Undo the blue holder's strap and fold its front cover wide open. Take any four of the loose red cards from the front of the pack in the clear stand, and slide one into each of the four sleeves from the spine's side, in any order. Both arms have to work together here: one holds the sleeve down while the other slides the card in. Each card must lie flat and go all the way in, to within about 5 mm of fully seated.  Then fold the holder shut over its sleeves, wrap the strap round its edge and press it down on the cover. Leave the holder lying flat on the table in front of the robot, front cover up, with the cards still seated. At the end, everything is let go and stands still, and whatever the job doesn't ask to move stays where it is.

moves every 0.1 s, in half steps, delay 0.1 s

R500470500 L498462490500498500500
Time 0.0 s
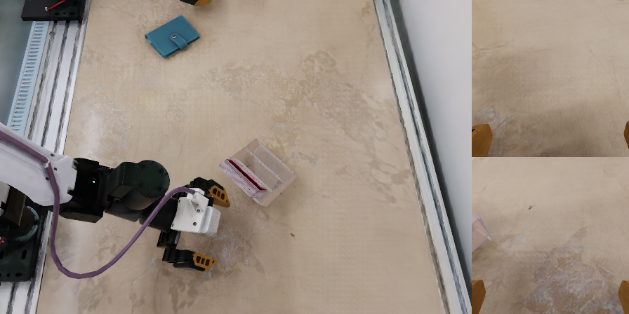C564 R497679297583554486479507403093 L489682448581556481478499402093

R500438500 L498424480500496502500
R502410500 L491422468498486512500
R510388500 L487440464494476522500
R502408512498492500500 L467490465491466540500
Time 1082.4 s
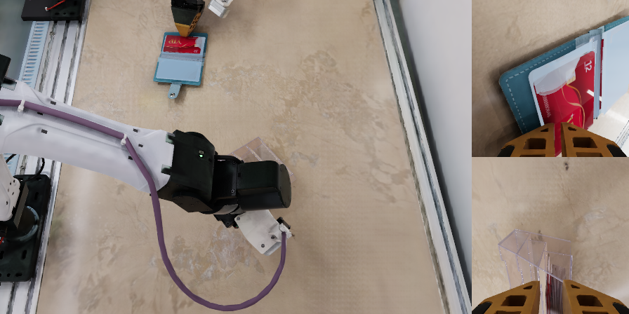C564 R512673311538588530429548449014 L469688416484575436480434427000

R502500506 L475572546536504509500
R500498506 L479570546536504509500
R500498506500498500500 L479570546536504509500
R498498506 L477570546536504509500
R498500506 L475572546536504509500
R498500506 L475572546536504509500
R498500506 L477570546536504509500
R498500506 L479570546536504509500
R498500506 L479570546536504509500
R498500506 L477572546536504509500
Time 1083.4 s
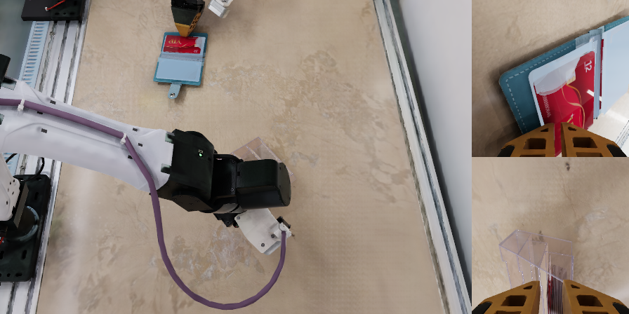C564 R512673311538587529429548449014 L469688416484575436480434427000

L475572546536504509500
L475572546536504509500
L477570546536504509500
L479570546536504509500
R500500502 L479570546536504509500
R500498502500500498500 L477572546536504509500
L475572546536504509500
L475572546536504509500
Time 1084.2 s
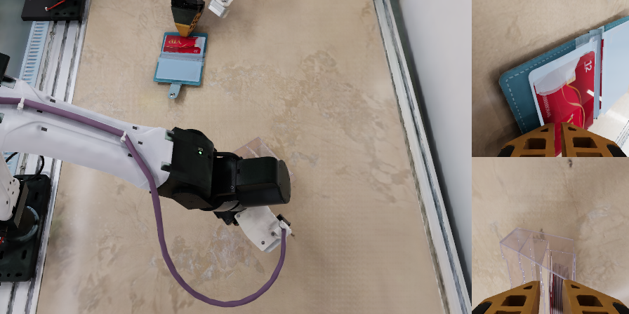C564 R512673312538587530429548448014 L469688416484575436480434427000

R502500500500500500500 L477570546536504509500
R502502500 L479570546536504509500
L479570546536504509500
L477572546536504509500
L475572546536504509500
L475572546536504509500
L477570546536504509500
L479570546536504509500
L479570546536504509500
L477572546536504509500
L475572546536504509500
R502502500500500502487 L475572546536504509500
R502502500500500502487 L477570546536504509500
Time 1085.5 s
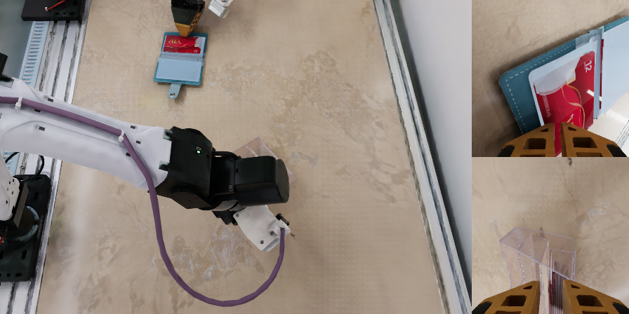C564 R512673312538587530429549448008 L469688416484575436480434427000

L479570546536504509500
L479570546536504509500
L477572546536504509500
L475572546536504509500
L475572546536504509500
L477570546536504509500
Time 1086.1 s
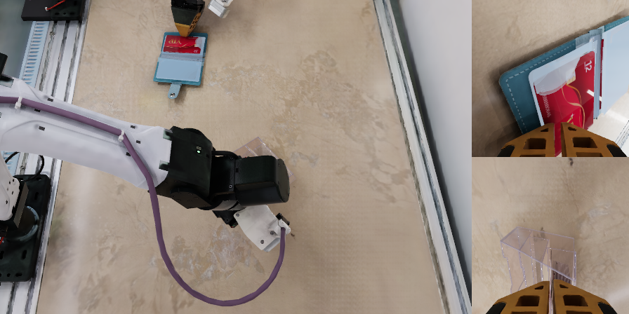C564 R512673312539587530430549448000 L469688416484575436480434427000

L479570546536504509500
R498506500 L479570546536504509500
R498506500 L477572546536504509500
R498506500 L475572546536504509500
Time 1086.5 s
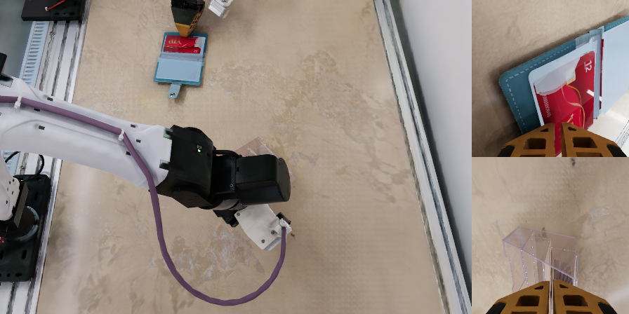C564 R512672313539587530430549448000 L469688416484575436480434427000

R498506500 L475572546536504509500
R498506500 L477570546536504509500
R498506500 L479570546536504509500
R498504500 L479570546536504509500
L477572546536504509500
L475572546536504509500
L475572546536504509500
R494488498502498500500 L477570546536504509500
R492476496 L479570546536504509500
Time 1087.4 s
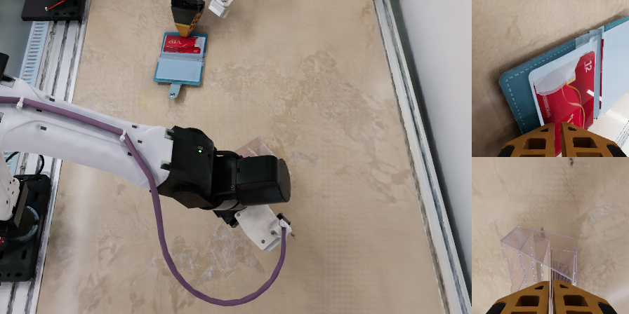C564 R512673313538588530429548448000 L469688416484575436480434427000

R488466494 L479570546536504509500
R484458490 L477572546536504509500
R480442488 L475572546536504509500
R476426484502496494500 L475572546536504509500
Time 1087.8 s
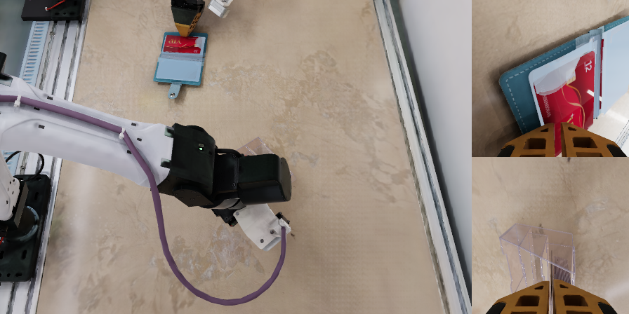C564 R511672313536589530428546448000 L469688416484575436480434427000

R474406478500498492500 L477570546536504509500
R470396477500496492500 L479570546536504509500
R476418486502496492500 L479570546536504509500
R478446492502494494500 L477572546536504509500
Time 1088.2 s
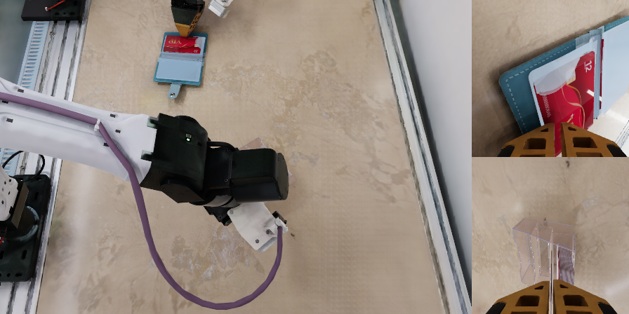C564 R509662310537588529428547449000 L469688416484575436480434427000

R482476496502496498500 L475572546536504509500
R488486496 L475572546536504509500
R494484496502498494500 L477572546536504509500
R496482496502498494500 L479570546536504509500
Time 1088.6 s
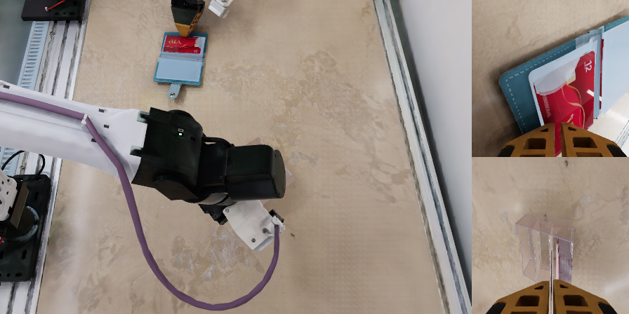C564 R507660309536589529427546449000 L469688416484575436480434427000

R496482496502498494500 L479570546536504509500
R496482496502498494500 L477572546536504509500
R496482496502498494500 L475572546536504509500
R496482496502498494500 L475572546536504509500
R496482496502496494500 L477570546536504509500
R496484500502496494500 L479570546536504509500
R494486504502496496500 L479570546536504509500
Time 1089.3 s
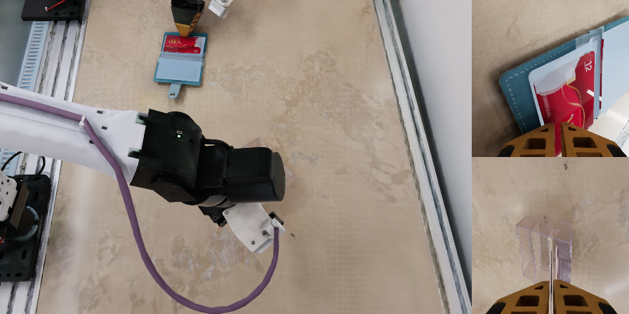C564 R508659308537589528428546449000 L469688416484575436480434427000

R494492506 L477572546536504509500
R496494506 L475572546536504509500
R494494506 L475572546536504509500
R496494506 L477570546536504509500
R496494506 L479570546536504509500
R496494506 L479570546536504509500
R496494506 L477572546536504509500
R496494506 L475572546536504509500
R496494506 L475572546536504509500
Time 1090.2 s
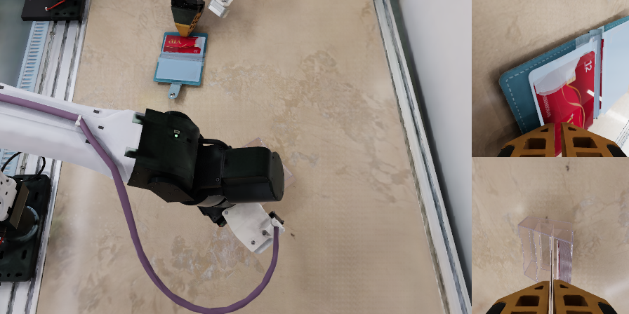C564 R508659308537588529428547448000 L469688416484575436480434427000

R496496504 L477570546536504509500
R496498502 L479570546536504509500
R496502502 L479570546536504509500
R496504500 L477572546536504509500
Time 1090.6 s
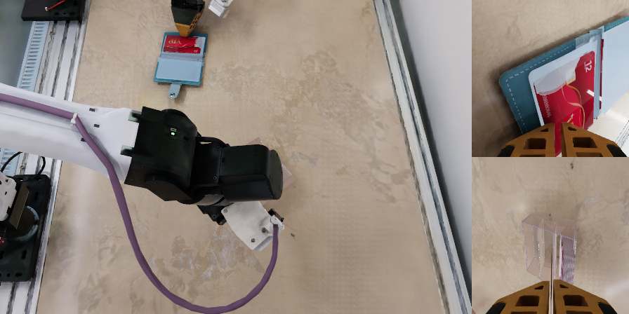C564 R507657309538588530429548448000 L469688416484575436480434427000

R496504500 L475572546536504509500
R496504500 L475572546536504509500
R498504500 L477572546536504509500
R489494528504494500500 L479570546536504509500
R481482554508490500500 L479570546536504509500
R477474572512486498500 L477572546536504509500
R474478592514480496500 L475572546536504509500
R476490598516480496500 L475572546536504509500
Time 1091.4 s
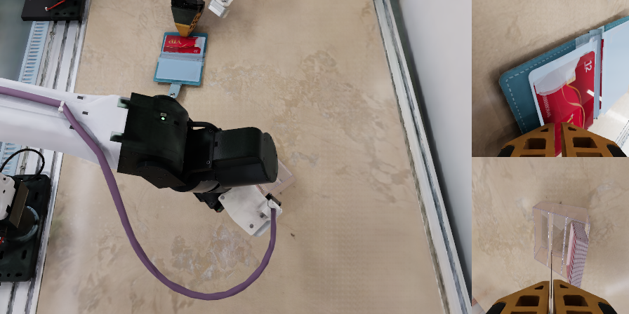C564 R506653315539586534434552445000 L469688416484575436480434427000

R480500588514482496500 L477570546536504509500
R484506586516482494500 L479570546536504509500
R486508586516480490500 L479570546536504509500
R484510594518478488500 L477572546536504509500
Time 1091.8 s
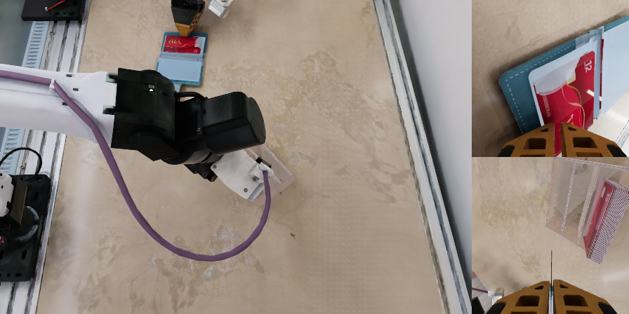C564 R500653328534583544442555441000 L469688416484575436480434427000

R495506570514486490500 L475572546536504509500
R497506572516486488500 L475572546536504509500
R495506576516484488500 L479570546536504509500
R484512592518478488500 L479570546536504509500
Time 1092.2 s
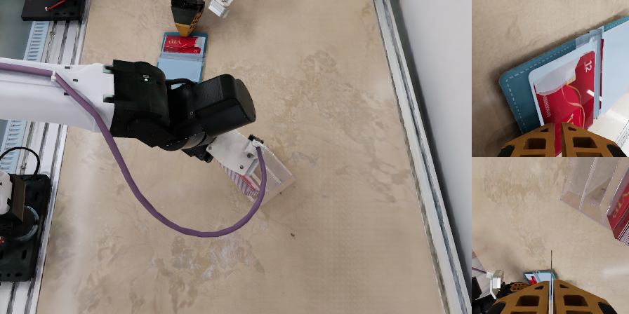C564 R497655339531579552450560438000 L469688416484575436480434427000

R491506574516484490500 L477572546536504509500
R493508574518484490500 L475572546536504509500
R493512576518484488500 L477572546536504509500
R484518592518478490500 L479570546536504509500
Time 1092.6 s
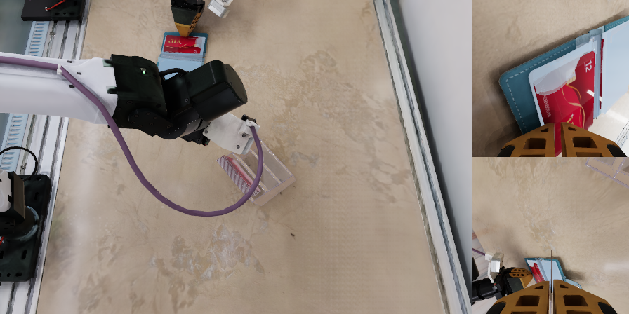C564 R493657349527575560458565437000 L469688416484575436480434427000

R489516578516482492500 L477570546536504509500
R493514578518482490500 L477572546536504509500
R491522582518482492500 L475572546536504509500
R482530594518478494500 L477572546536504509500
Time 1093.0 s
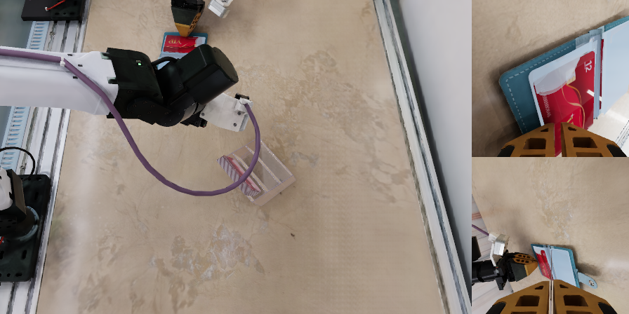C564 R489658360524570568469571437000 L469688416484575436480434427000

R489530578516482496500 L477572546536504509500
R489532576516482496500 L479570546536504509500
R487534580516482496500 L479570546536504509500
R478536594518478496500 L477572546536504509500
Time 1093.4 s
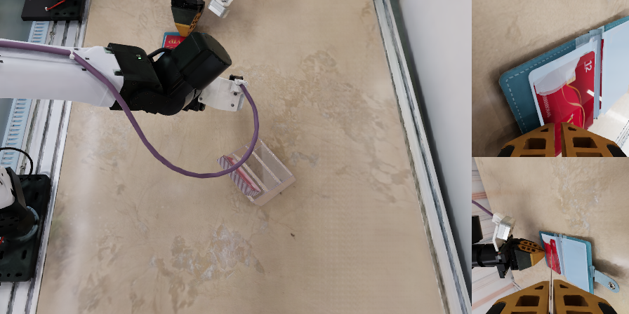C564 R486660371518564574478576439000 L469688416484575436480434427000

R483532576514482498500 L475572546536504509500
R485538572516480494500 L475572546536504509500
R487542574518478492500 L477570546536504509500
R485544572516478492500 L479570546536504509500
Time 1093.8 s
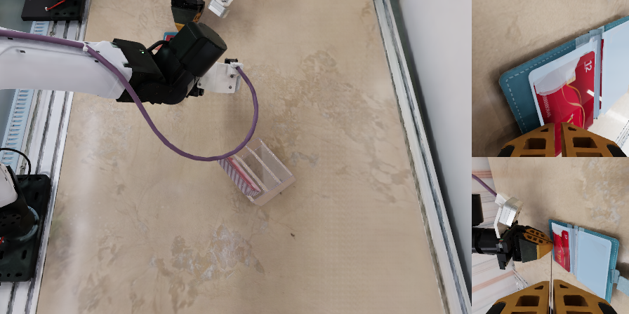C564 R482663382512559580487581442000 L469688416484575436480434427000

R485554564516486496500 L479570546536504509500
R493552550518496496500 L477572546536504509500
R497552542516502498500 L475572546536504509500
R499550534516502500500 L475572546536504509500
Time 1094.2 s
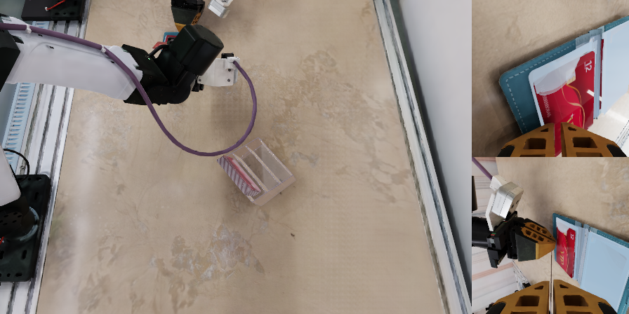C564 R480669389508554584492584446000 L469688416484575436480434427000

R501540530516502500500 L477572546536504509500
R504534526514502500500 L479570546536504509500
R500532524512500500500 L479570546536504509500
R498532522512498500500 L477572546536504509500
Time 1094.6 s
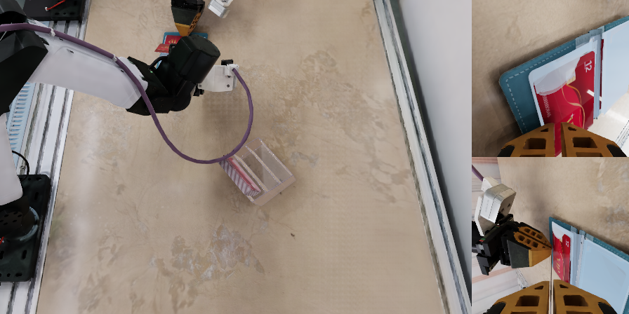C564 R480674391509550586492587451000 L469688416484575436480434427000

R494534520510498502500 L475572546536504509500
R492534518508498502500 L475572546536504509500
R492528516506500502500 L479570546536504509500
R492522514506498502500 L479570546536504509500
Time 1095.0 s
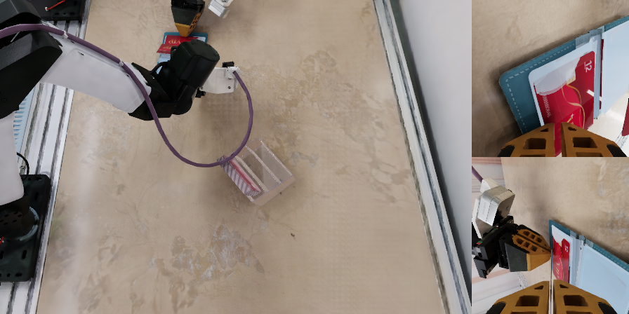C564 R480675393509547588493588453000 L469688416484575436480434427000

R496520512504500502500 L477572546536504509500
R500518510502500502500 L475572546536504509500
R500520508 L475572546536504509500
R498522508 L479570546536504509500
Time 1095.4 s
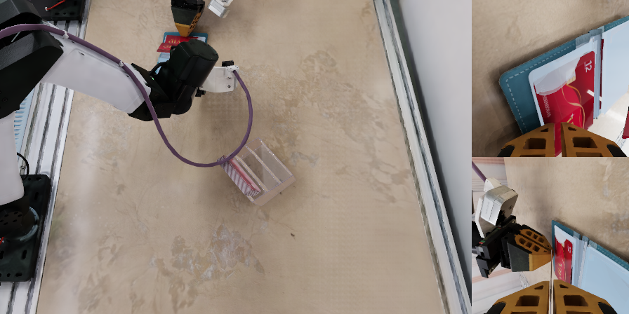C564 R480675393510546588494589454000 L469688416484575436480434427000

R498522508 L479570546536504509500
R498522508 L477572546536504509500
R498522508 L475572546536504509500
R498522508 L475572546536504509500
R498518508 L479570546536504509500
R498512508 L479570546536504509500
R498502506 L477570546536504509500
